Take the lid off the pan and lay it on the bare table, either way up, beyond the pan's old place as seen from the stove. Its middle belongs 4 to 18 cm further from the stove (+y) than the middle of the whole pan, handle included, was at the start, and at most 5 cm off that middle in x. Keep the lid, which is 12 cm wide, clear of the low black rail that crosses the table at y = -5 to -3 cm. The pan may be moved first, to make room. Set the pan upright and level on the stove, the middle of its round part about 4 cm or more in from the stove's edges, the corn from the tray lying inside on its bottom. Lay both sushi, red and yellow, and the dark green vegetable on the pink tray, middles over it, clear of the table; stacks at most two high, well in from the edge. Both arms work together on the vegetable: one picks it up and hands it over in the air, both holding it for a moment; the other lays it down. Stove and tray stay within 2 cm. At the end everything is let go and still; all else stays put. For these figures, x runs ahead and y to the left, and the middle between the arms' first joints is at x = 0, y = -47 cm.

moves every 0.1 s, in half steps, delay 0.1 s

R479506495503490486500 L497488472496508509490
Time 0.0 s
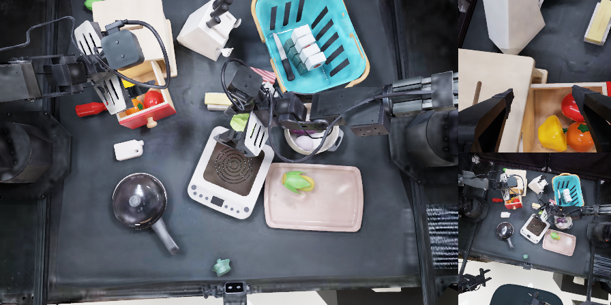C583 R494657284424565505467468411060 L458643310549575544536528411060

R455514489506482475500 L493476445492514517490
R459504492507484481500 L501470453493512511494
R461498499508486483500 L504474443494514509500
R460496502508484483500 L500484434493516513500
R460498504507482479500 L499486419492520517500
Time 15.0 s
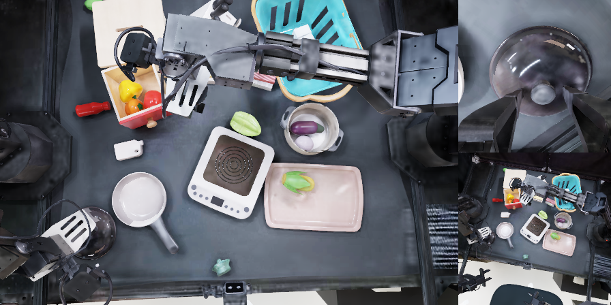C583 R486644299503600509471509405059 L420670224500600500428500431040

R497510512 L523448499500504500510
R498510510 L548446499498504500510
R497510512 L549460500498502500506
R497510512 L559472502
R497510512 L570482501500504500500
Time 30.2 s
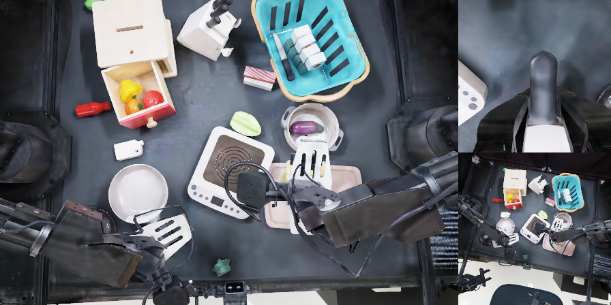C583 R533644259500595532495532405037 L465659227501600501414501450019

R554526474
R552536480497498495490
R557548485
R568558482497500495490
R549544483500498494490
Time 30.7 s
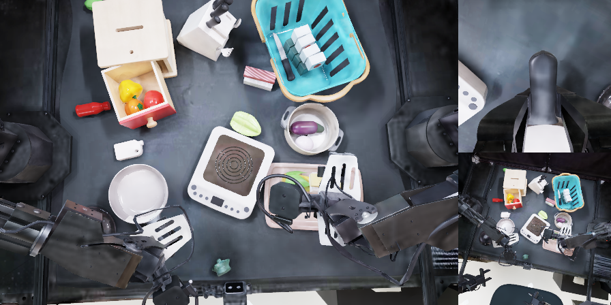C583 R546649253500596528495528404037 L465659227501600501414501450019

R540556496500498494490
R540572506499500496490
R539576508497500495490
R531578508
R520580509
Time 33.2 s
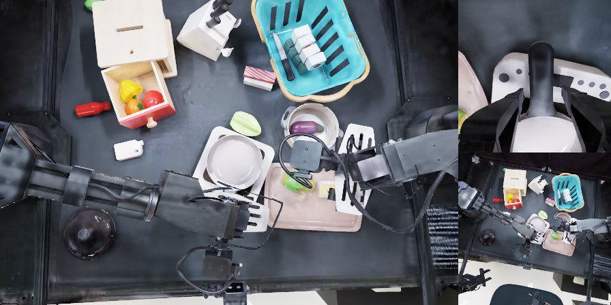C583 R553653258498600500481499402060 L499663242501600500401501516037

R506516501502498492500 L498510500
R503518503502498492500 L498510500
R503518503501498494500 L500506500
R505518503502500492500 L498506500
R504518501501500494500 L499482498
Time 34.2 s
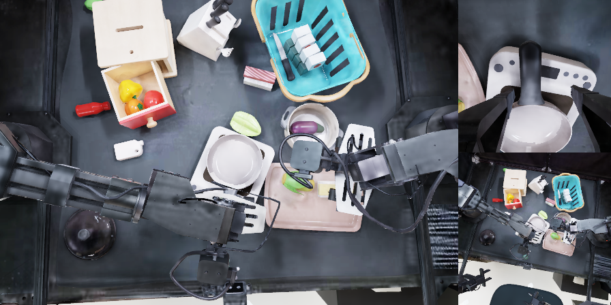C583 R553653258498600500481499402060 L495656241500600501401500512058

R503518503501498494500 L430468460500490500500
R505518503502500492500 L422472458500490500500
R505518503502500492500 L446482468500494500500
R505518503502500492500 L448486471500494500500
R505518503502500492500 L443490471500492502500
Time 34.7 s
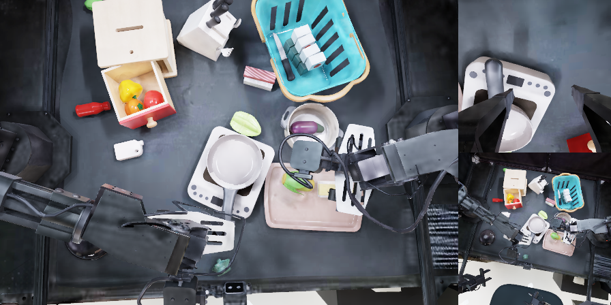C583 R553653258498600500481499402060 L482649234500600501400500504059

R503518503502500492500 L442488469500492500500
R504518501502498492500 L448490469500494500500
R503518503502498492500 L464494479
R503516503501500494500 L471498485500496502500
R503518503501500494500 L473500485
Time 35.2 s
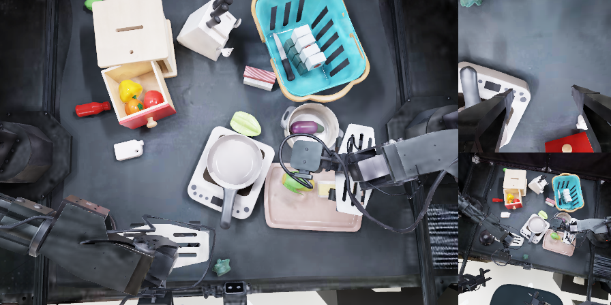C583 R553653258498600500481499402060 L473647230501600501400501498059

R503518503501500494500 L473500485500496500500
R504518501502498492500 L475500484
R506518501502500492500 L479500486
R504518501502500492500 L478502488500498502500
R503518503502500492500 L481500487
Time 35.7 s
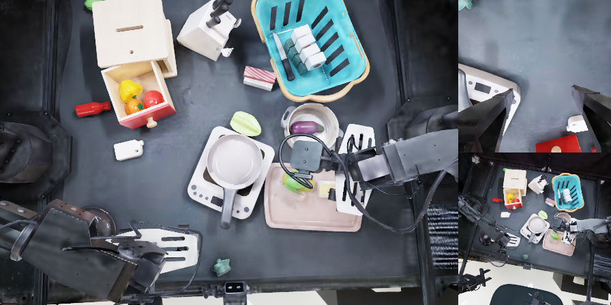C583 R553653258498600500481499402060 L468646228501600501400501495059

R503518503502500492500 L481500487
R505518503502500492500 L486502490
R504516501501498494500 L490502491
R503518503501500494500 L493504494
R503518503501500494500 L493504494
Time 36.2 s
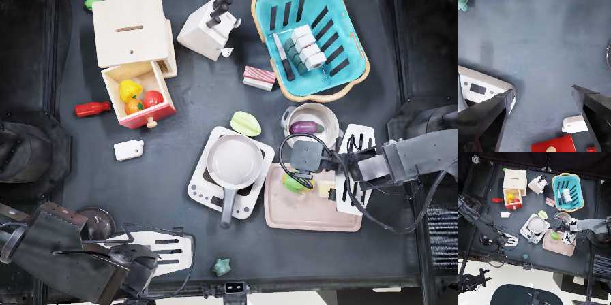C583 R553653258498600500481499402060 L466646227501600500400501494059

R503518503501500494500 L493504494
R505518503502500492500 L493504494
R505518503502500492500 L493504494
R505518503502500492500 L493504494
R503518503502500492500 L493502494
R504518501502500492500 L495504497
R504518501502498492500 L495502495
R505518503502500492500 L497502497
R503518503501500494500 L497502497
R503518503501500494500 L497502497
R503518503501500494500 L497500497
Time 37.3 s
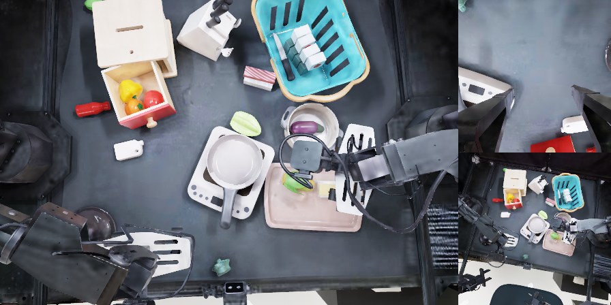C583 R553653258498600500481499402060 L466646227500600501400500494059

R505518503502500492500 L497502497
R505518503502500492500 L499502496
R506518501502500492500 L497502497
R503518503502500492500 L497502497
R503518503502500492500 L497502495
R482524498502500492500 L497502495
R461532492501498494500 L497500495
R439546487501498494500 L497500495
R430556485 L497500495
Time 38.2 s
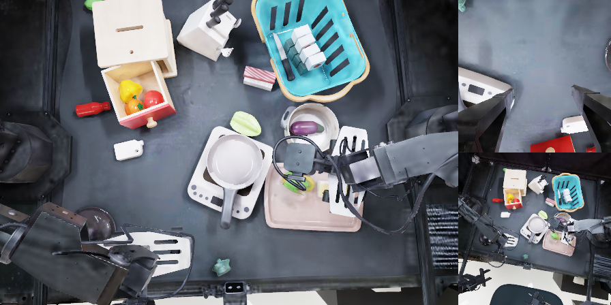C583 R549654257498600500482499402060 L466646227500600501400500494059

R443552490501500494500 L497502497
R458562496501500494500 L497502495
R467574498501500494500 L499500498
R479578501501500494500
R489574503501500494500
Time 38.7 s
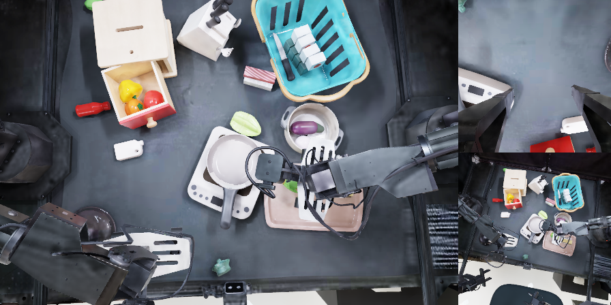C583 R540663254498600500482499402060 L466646226500600500400500494059

R497560505501500494500
R506556510502500492500
R510542511502500492460
R512534511502500490460
R512530509502500490460
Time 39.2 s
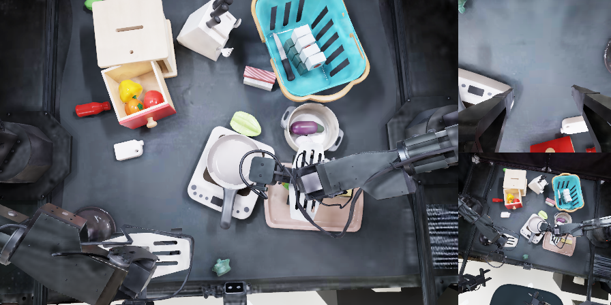C583 R537670254497600499483499402042 L466646226500600500400500494059

R512530509502500490464
R510528509502500492465
R512528509502500490465
R512510509502500490490
R512494509502500490490
R506462510502500492490
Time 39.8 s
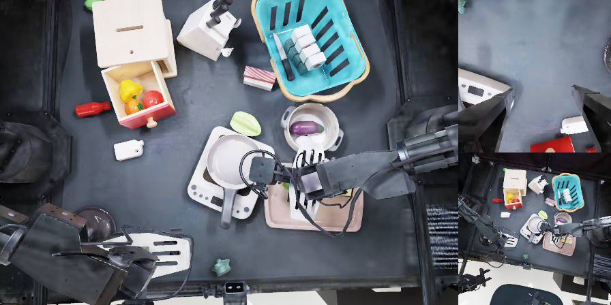C583 R538670254498600500483499402036 L466646226500600500400500494059

R497432505
R481412510
R470408513500498498490
R454424518
R446442520500498498490
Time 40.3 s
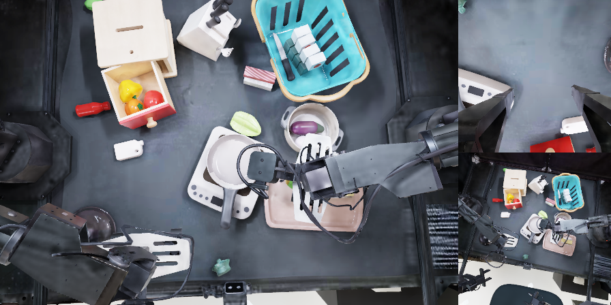C583 R535653255499600500484500401036 L466646226500600500400500494059

R459472517
R479500511501500494490
R492516508502500492490
R494520507501498494490
R495520505501498494490
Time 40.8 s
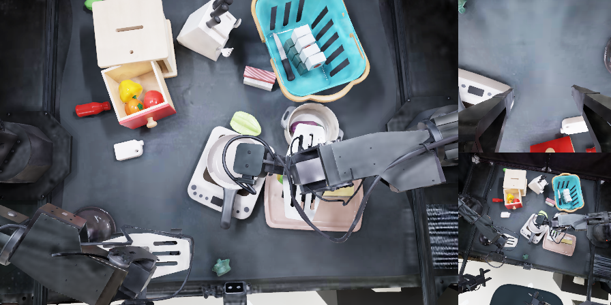C583 R530645257498600500484500401036 L466646226500600500400500494059

R492520506
R495520505
R495520505501500494490
R493520504
R495520505
R495520505
R495520505
R495520505
R466520514
R437520521
R445522521501500494490
R441524522
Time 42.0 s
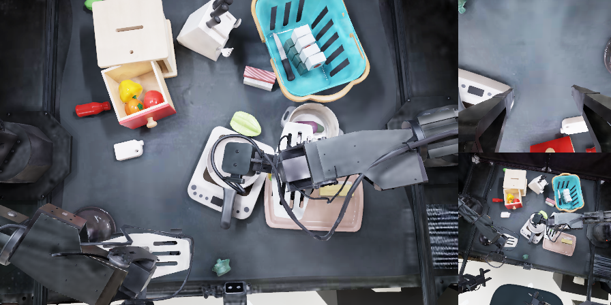C583 R525645258498600500485500401036 L466646226500600500400500495059

R430526524501496494490
R417528529501496494490
R440526524
R445536523
R437548521499498496490
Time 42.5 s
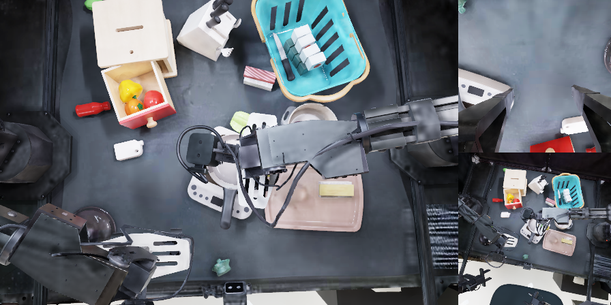C583 R511646261499600500487500401036 L466646226500600500400500495059

R434552525
R458568520
R478582513
R492578506
R500572506
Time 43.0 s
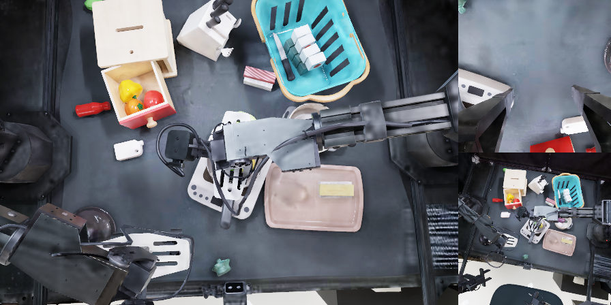C583 R502655264498600500487500401036 L466646226500600500400500495059

R505552505500498494514
R505540505500498494514
R506530508501500494512
R506528508501500494500
R505528505500500494500
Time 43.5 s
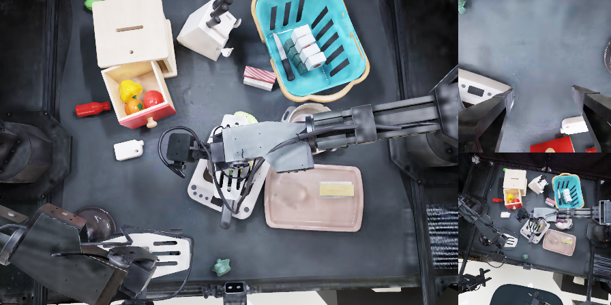C583 R502659264498600500488500401049 L466646226500600500400500495059

R505528505500500494500
R505526505500500494500
R505524505500500494500
R505524505500500494500
R507504506500500492500
R505484505500500494500
R505462530505504489507
R507448555510508484507
R509456581513510481500
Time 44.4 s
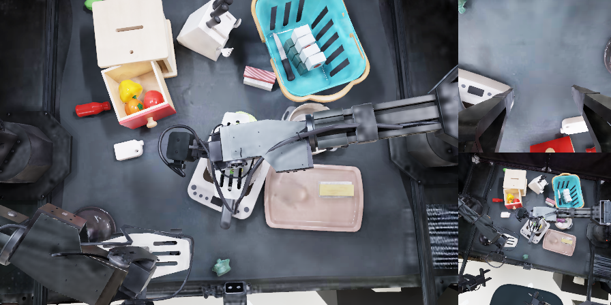C583 R503655265503600502488502401054 L466646226500600500400500495059

R510472591513512481500
R511490587511510480500
R511502587512510478500
R513506590512510476500
R514508586512510478500
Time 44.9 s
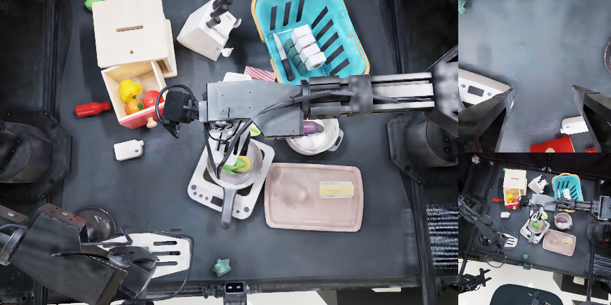C583 R506646282516598511481513403056 L466646226500600500400500495059

R512510585510508478500
R510512577509508480500
R510514566509508482500
R509514556508506485500
R505516538503504488500
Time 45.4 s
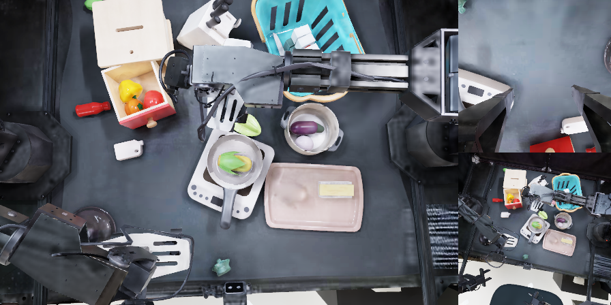C583 R508645297528595517478523405056 L466646226500600500400500495059

R504516534502502490500
R502518532502502490500
R504518532502504490500
R505518530502504490500
R503516530502502490500
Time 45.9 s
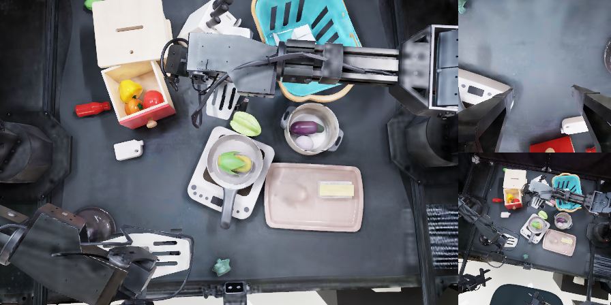C583 R509645302532593519477527406056 L466646226500600500400500495059

R503516530502502490500
R503518528502502492500
R502518523502502492500
R502520517500502494500
R501518511
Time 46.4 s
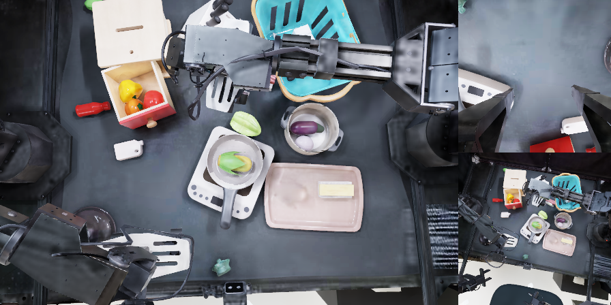C583 R510644306535592520477529407056 L466646226500600500400500495059

R501518513
R500518510
R500518510
R501518511
R501518511
R502518509
R502518509
R502518509
R502518509
R502518509
R502518509
R501542519509502496500
R501566529521502497500
R502590532528502495500
R503600528530500495500
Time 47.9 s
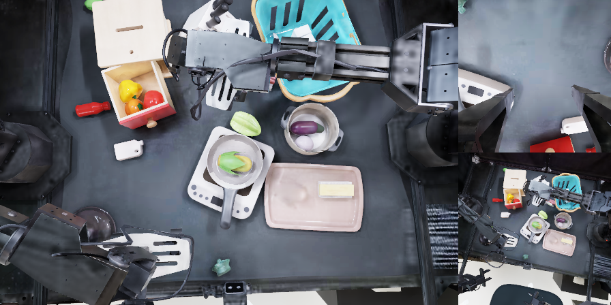C583 R509649309534590527475536410056 L466646226500600500400500495059

R505588520524498494500
R512580519514498493500
R514574520506498493500
R516570520501500494500
R516554518500500494500
